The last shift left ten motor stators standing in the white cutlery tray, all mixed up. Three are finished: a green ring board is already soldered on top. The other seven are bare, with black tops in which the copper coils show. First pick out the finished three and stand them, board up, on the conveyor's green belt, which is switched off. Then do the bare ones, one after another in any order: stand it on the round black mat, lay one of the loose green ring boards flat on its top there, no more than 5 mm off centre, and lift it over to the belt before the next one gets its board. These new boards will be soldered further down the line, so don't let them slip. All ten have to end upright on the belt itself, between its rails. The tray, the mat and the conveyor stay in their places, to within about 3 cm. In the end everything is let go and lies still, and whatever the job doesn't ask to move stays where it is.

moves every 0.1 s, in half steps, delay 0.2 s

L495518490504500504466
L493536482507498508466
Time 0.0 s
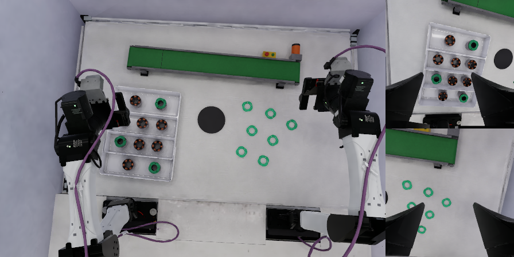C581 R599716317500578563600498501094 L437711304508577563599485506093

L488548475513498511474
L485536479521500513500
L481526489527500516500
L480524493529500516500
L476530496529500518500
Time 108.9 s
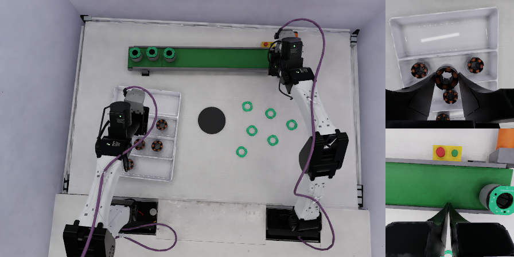C581 R575752357498577563600501502000 L453740303513578562598500480043

R496516434480498497500
R496518432478498497500
R496518436480498497500
R494518444482498497500
R493502460490498499500
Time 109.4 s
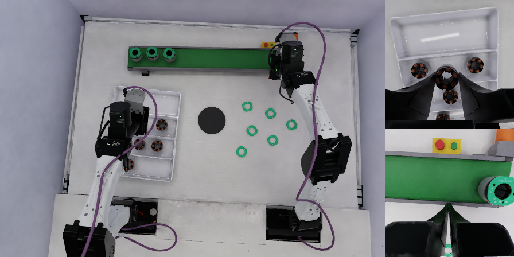C581 R576754350499581559600501502000 L453740303513578562598500480043

R491478485
R490466495506498502500
R490460501508498501500
R490458503510498501500
R490456507510498501500
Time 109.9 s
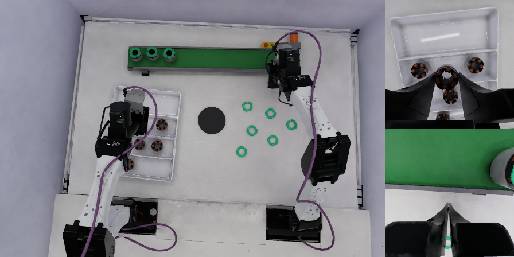C581 R576759344499586552600500502000 L453740303513578562598500480043

R490454507510498501500
R491456509510498501500
R493466509508500501500
R496484506
hold
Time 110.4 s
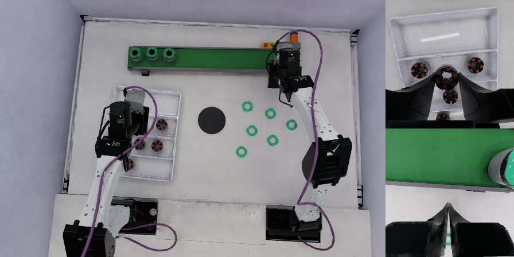C581 R575755345499584554600500503000 L453740303513578562598500480043

R502508502
R502508502
R502508502
R502508502
R502508502
R502508502
R502508502
R502508502
R502508502
R506508496504500500540
R509508489508500501540
R513510483512502501540
R517500477514502501508
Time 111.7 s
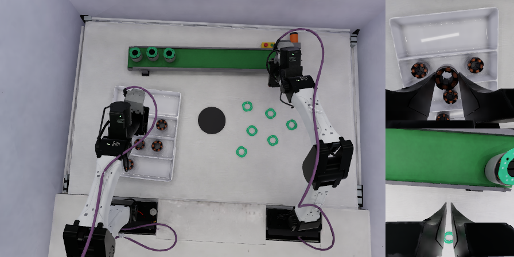C581 R575754345498583556600500502038 L453740303513578562598500480043

R517472487524502502505
R516450499530502502500
R516448501532502502500
R520456499530502502500
R524468492528504502500
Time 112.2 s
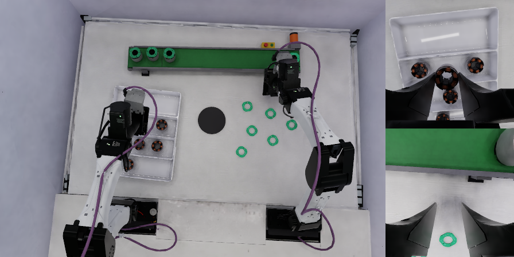C581 R576758339498581559600500502046 L453740303513578562598500480043

R525474490526504500500
R524470496528504500500
R520466505528502500500
R521464511528502500500
R523464513528502500500
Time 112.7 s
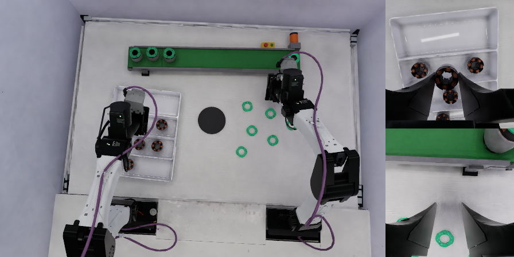C581 R579759335499575566600501500046 L453740303513578562598500480043

R523468511528502500500
R525468508528502498500
R523468509528502498500
R523466511528502498500
R523464511528500498500
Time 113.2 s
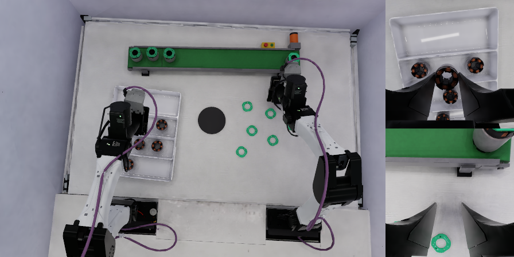C581 R581760336500568573600502498046 L453740303513578562598500480043

R525464508528500498500
R525464508528500498500
R523464509528500498500
R521464509528500496500
R519464509528500496500
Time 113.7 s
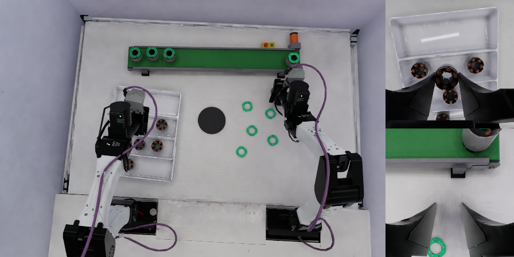C581 R584760336501561579600503496046 L453740303513578562598500480043

R520464507528500496500
R522464507528500496500
R520464507524500496500
R516464505520498497500
R510466505516498497500
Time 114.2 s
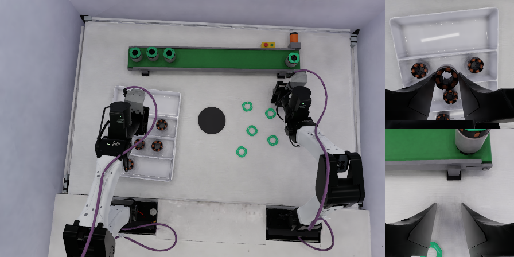C581 R586760337502553585600503495046 L453740303513578562598500480043

R508470501512498495500
R508474499510498495500
R508478497508498495500
R506478498508498497500
R504480500506498498500
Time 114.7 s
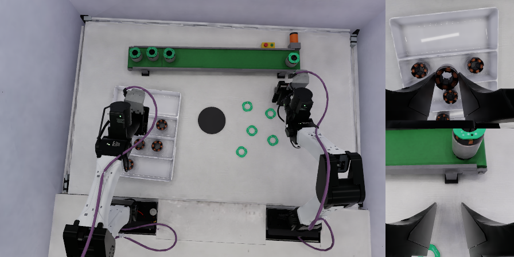C581 R587758337502550587600502496046 L453740303513578562598500480043

R502488502
hold
R498506498
R498508498
R498506498
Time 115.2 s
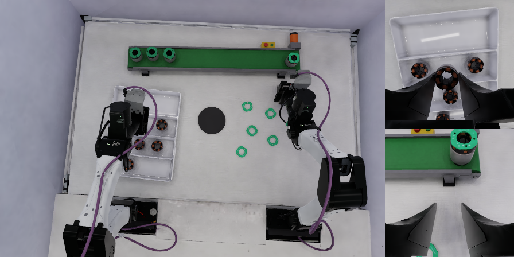C581 R588755338503547588600501496046 L453740303513578562598500480043

R498508498
R498508498
R498506498
R498506498
R498506498
R500506498
R499520508
R499534520
R500546532
R501550542
R502530554
R502508560510500501500
R501508544506500502500
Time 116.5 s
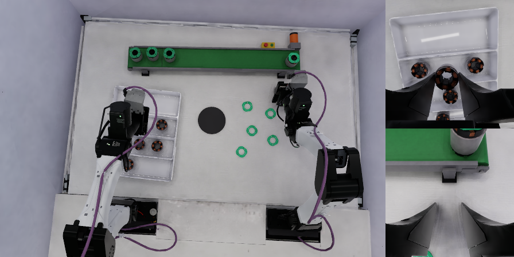C581 R588762339503550586600501496046 L453740303513578562598500480043

R500508538
R500508534
R500508532
R502508530
R502510526
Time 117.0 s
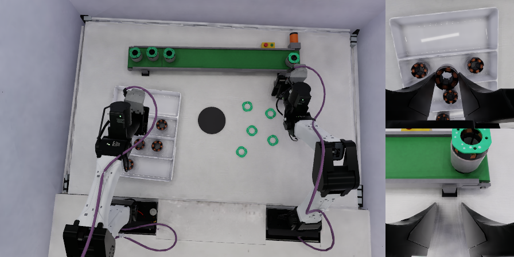C581 R588762346502547588600501497046 L453740303513578562598500480043

R501510522
R502510524
R501510522
R502510524
R501510522
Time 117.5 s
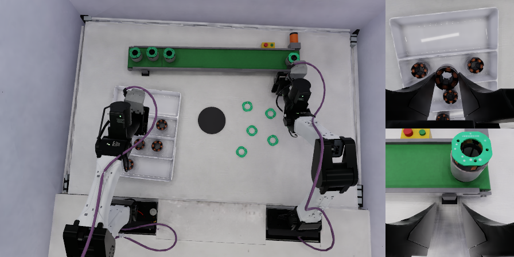C581 R588762350502546589600501497046 L453740303513578562598500480043

R501510518
R501510514
R501510510
R501510510
R501510510
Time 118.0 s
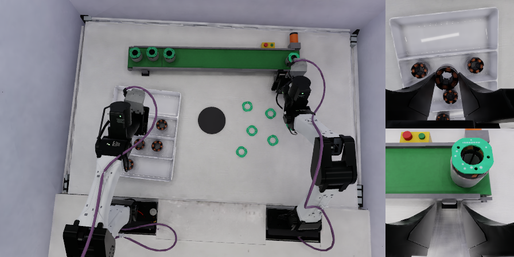C581 R588762351502547588600501497046 L453740303513578562598500480043

R501510510
R501508508
R502508504
R502508500
R502508500
